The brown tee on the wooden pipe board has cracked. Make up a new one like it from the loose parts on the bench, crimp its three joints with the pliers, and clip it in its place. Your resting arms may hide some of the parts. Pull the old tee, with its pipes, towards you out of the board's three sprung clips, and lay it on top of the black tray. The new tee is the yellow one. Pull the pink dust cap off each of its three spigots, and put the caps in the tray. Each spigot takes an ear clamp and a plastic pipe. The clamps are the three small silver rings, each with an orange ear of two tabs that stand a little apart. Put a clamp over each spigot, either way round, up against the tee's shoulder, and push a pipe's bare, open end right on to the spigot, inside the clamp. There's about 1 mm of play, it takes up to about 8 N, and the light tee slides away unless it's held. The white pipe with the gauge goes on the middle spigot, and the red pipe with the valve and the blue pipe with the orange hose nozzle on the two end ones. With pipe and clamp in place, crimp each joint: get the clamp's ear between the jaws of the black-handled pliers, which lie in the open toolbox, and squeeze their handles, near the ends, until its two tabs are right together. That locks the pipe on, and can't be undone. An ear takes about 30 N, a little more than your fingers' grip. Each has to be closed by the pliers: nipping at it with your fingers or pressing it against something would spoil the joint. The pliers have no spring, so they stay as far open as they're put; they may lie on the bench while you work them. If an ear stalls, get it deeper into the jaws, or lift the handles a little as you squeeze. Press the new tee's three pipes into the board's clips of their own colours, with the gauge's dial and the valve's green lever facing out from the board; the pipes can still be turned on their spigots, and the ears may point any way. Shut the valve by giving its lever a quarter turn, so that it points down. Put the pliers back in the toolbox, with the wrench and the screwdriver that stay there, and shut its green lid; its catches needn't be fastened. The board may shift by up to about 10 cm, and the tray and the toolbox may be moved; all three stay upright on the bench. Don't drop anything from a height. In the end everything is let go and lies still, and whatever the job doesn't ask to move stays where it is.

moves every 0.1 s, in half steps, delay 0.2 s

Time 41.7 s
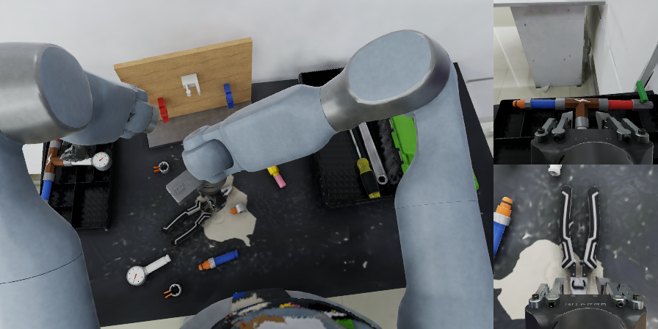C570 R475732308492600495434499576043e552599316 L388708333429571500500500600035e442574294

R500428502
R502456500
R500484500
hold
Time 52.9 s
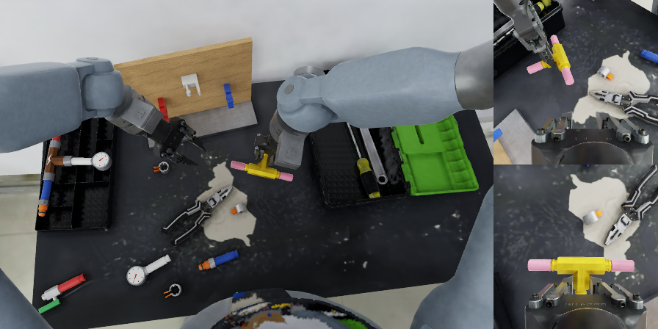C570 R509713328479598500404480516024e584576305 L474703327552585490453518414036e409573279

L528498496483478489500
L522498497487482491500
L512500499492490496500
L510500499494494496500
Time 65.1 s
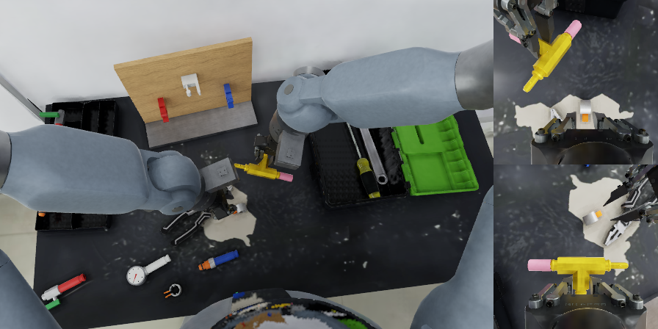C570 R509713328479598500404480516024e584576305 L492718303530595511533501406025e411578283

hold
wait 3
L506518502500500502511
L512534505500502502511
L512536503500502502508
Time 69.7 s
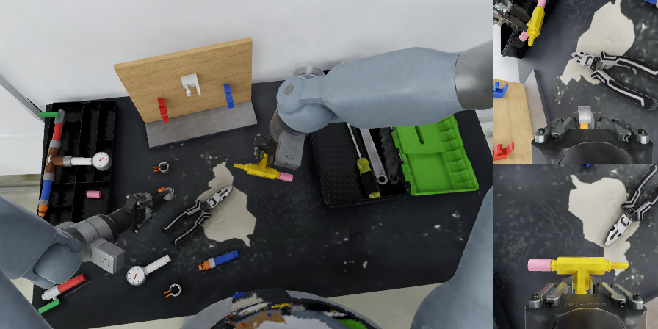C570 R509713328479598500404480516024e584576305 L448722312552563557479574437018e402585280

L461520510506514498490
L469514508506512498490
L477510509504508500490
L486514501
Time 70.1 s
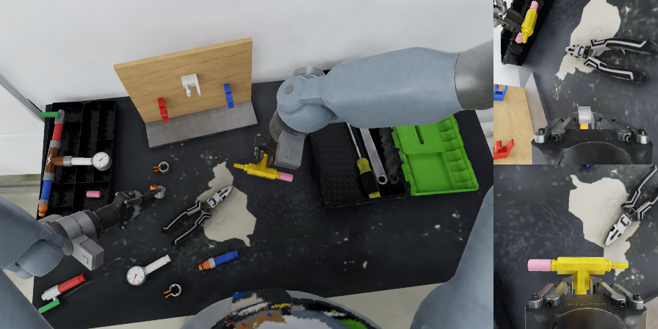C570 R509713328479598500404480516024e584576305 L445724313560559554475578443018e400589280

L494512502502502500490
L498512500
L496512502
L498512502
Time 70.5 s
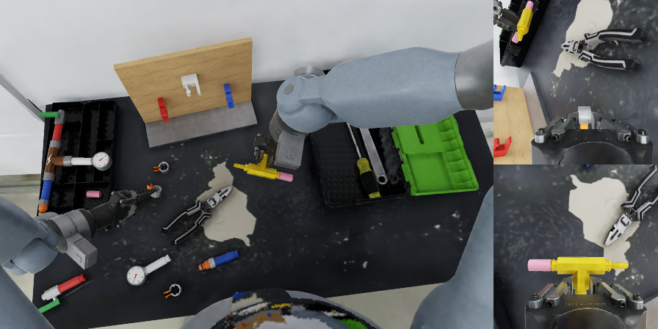C570 R509713328479598500404480516024e584576305 L442726314561559553473579444018e399592281

L498512502500502500490
L498508500
hold
hold
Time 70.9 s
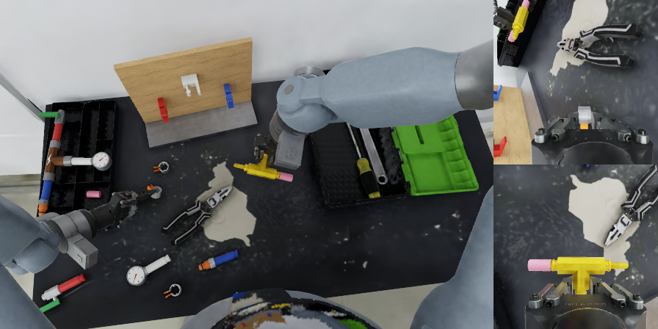C570 R509713328479598500404480516024e584576305 L442729314561559553473579445018e399594281

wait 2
L500500500500500500514
L500500500500500500509
L500500500500500500507
hold
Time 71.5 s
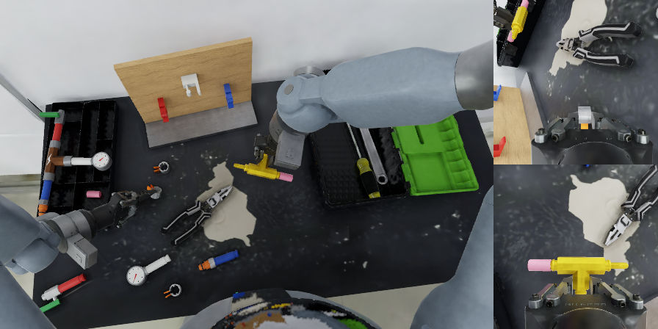C570 R509713328479598500404480516024e584576305 L442729314561559553472579445026e399594281

hold
hold
L494494496
L489488491
L481480485
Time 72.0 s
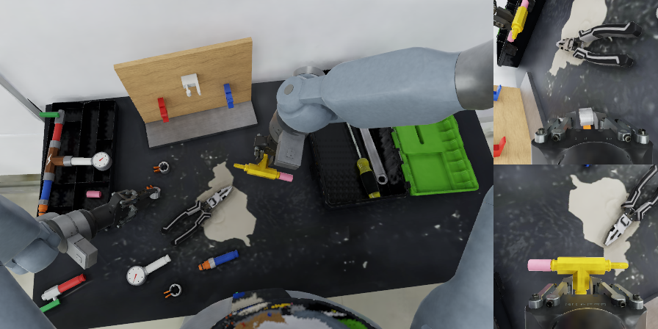C570 R509713328479598500404480516024e584576305 L442729313562558553472579445026e398594281

L479476481
L481462483494498508500
L487446485489496515500
L502460492485494523500
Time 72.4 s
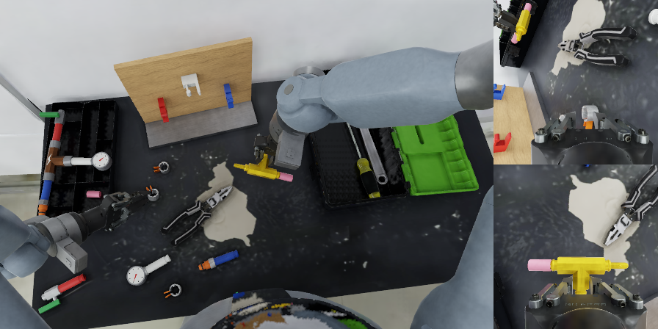C570 R509713328479598500404480516024e584576305 L438725311561560553472578444026e399589279

L510488493478492529500
L518498495476494529500
L520496497478494529500
L518498497480492531500
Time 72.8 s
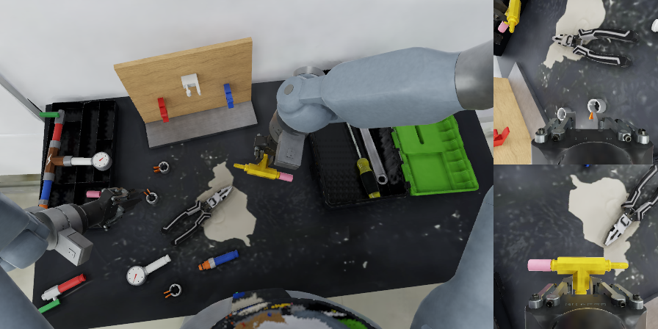C570 R509713328479598500404480516024e584576305 L437720310544578546461562432026e413571280

L518498495480492531500e561446490
L516498495480494531500e543452481
L518494501480492529500
L518496501482492531500
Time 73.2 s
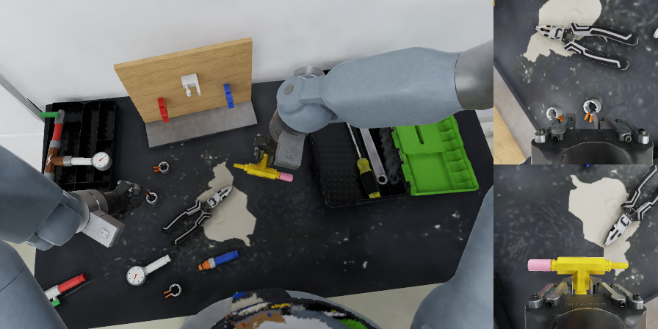C570 R509713328479598500404480516024e584576305 L438720310524590537454544422026e427562281

L514498501482494531500e542482497
L514500499482494531500e522492497
L513496511484490531500
L515496509484492533500
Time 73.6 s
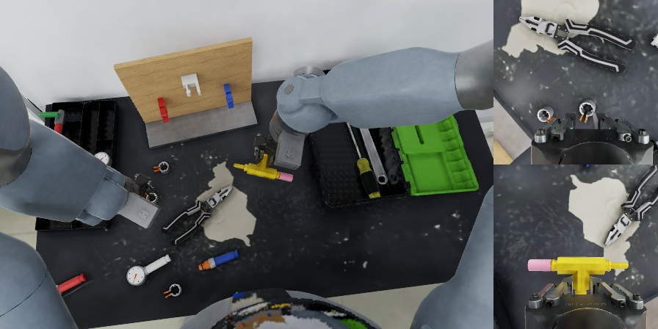C570 R509713328479598500404480516024e584576305 L440720310497597522453518414026e440557282

L513498509484494533500e541518523
L510500507491498517500e501516514
L509500509
hold
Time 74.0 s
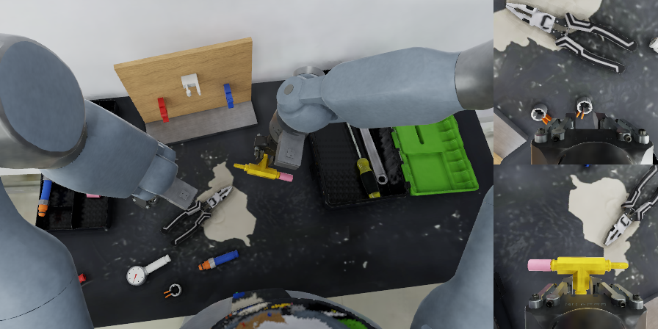C570 R509713328479598500404480516024e584576305 L443720311477597512455500411026e447558284

hold
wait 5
L494508498498512498514
L492514496494526496514
L489518491494530496510e448514503
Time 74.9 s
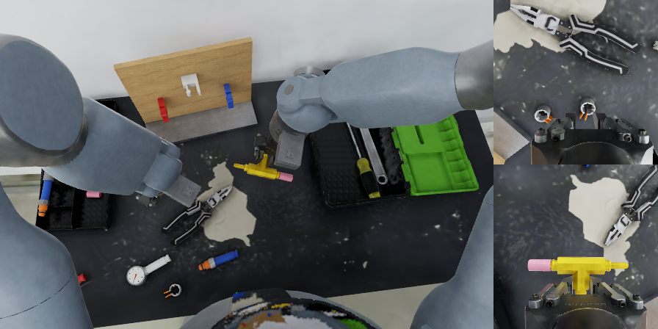C570 R509713328479598500404480516024e584576305 L443720312478597512453500412028e445559284

L489518491494530494500e432516500
L493528490494526494500
L492534494496524496500
L492530498498518496500e447530507
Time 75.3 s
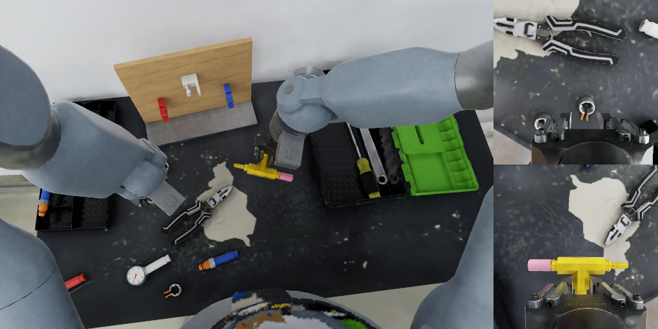C570 R509713328479598500404480516024e584576305 L441723311484598513435500424039e437561284

L494524500498508498500e434532502
L500520502
L506516504
L502514504e460524500
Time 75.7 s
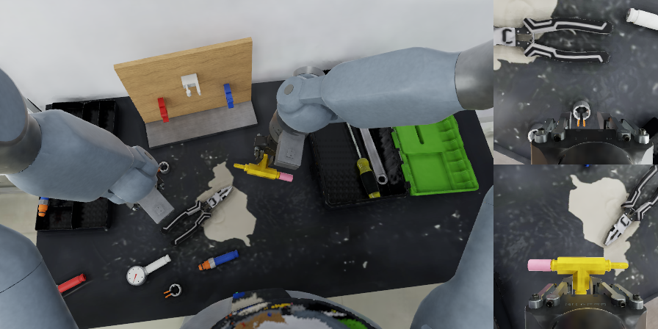C570 R509713328479598500404480516024e584576305 L439728310487598513428499431039e429566286

L502514504e450528497
L502514502
L504514504500502498500
L502510504
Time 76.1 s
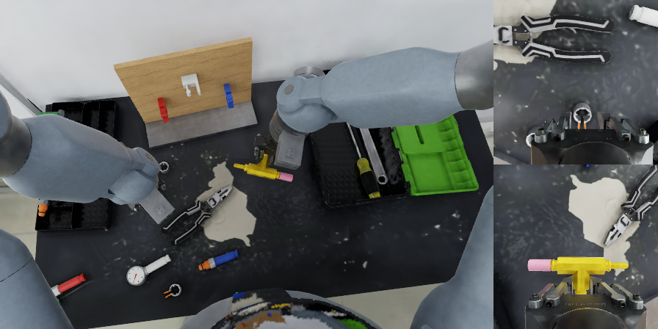C570 R509713328479598500404480516024e584576305 L438731310487598512428499431039e423571286

L502506502e478514497
Le480510497
hold
L504500502
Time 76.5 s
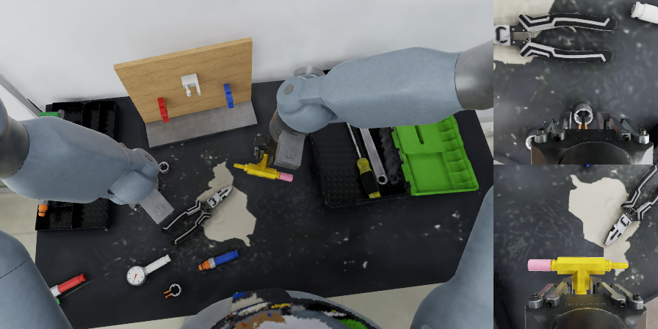C570 R509713328479598500404480516024e584576305 L438733311488598513427500432039e421573286

hold
hold
hold
hold
hold
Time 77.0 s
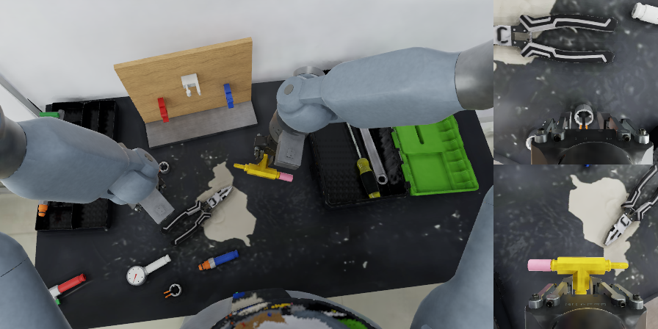C570 R509713328479598500404480516024e584576305 L439733311488598513427500431039e420573286

L500502500500500500461
L500500500500500500461
L500500500500500500472
L500500500500500500475
L500500500500500500475
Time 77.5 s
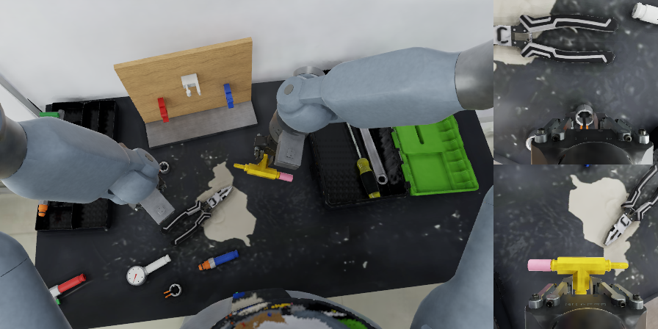C570 R509713328479598500404480516024e584576305 L439733311488598513427500431026e420572285

L500500500500500500475
L510458503498498494490
L520418505497494486490
L533430514498488474490
L543466513494484468490
L543484515490484465490
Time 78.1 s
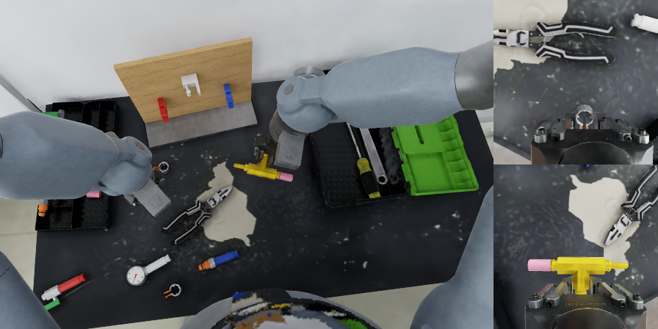C570 R509713328479598500404480516024e584576305 L442724312495599510429504429026e416567280

L545482523492484465490
L541484523490484465490
L543486519488484465490
L541488521488484467490
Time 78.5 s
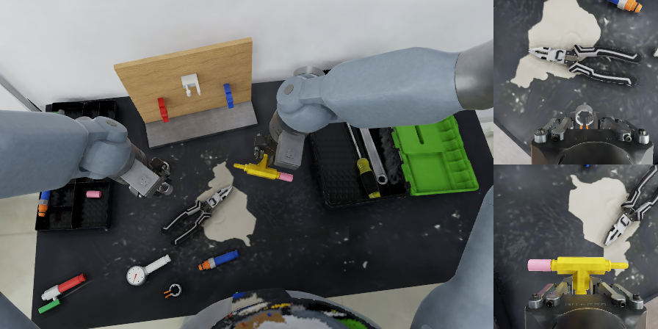C570 R509713328479598500404480516024e584576305 L452719314520598504440515421026e406569274

L543488519488484467490
L543488519486484467490
L541488519484486467490
L539488518484488469490
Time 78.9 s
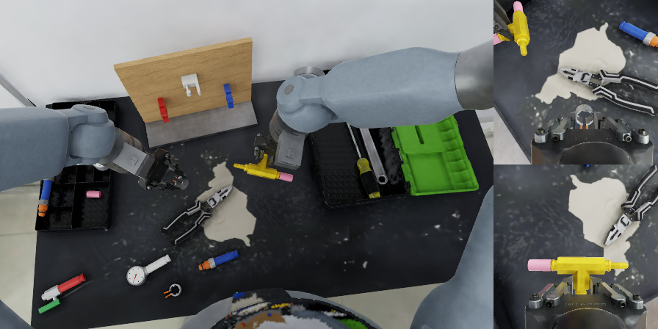C570 R509713328479598500404480516024e584576305 L462716317543590498454520413026e399576273

L539488520484486469490
L541488521482486469490
L539490518480488469490
L539488518480490469490
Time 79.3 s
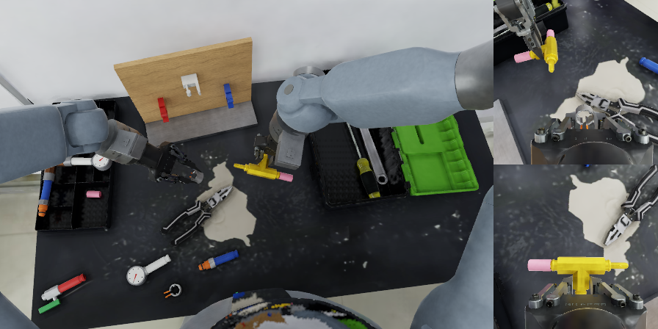C570 R509713328479598500404480516024e584576305 L473713320566575492469517406026e396587276

L539490518480490469490e480578505
L537492518482492473490e478580501
L529494516485492477490
L523492513489494481490
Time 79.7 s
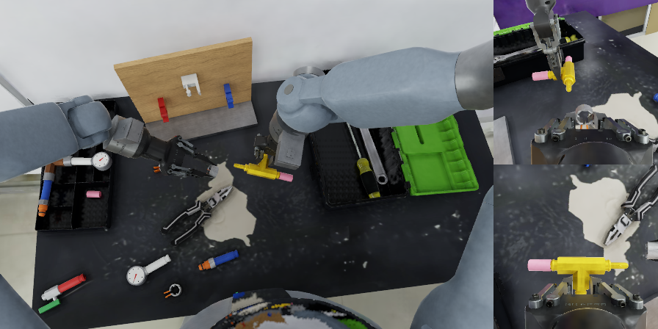C570 R509713328479598500404480516024e584576305 L481710322580559487477509403026e395598278

L512498507493496490490
L510498505495498492490e487540491
L514494505493498490490e485546489
L510496507493496490490
